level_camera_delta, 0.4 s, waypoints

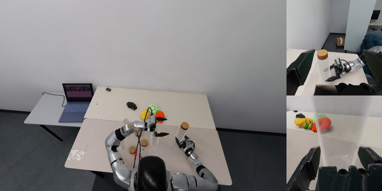R 284 954 386, -34 19 92, 94 1 35, 62. L 134 678 333, 100 2 2, 2 -2 -100, 81. Camera 1017, 0 77 64, 100 0 0

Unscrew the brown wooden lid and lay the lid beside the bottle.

R485496480503499500459 L564520503503516515501
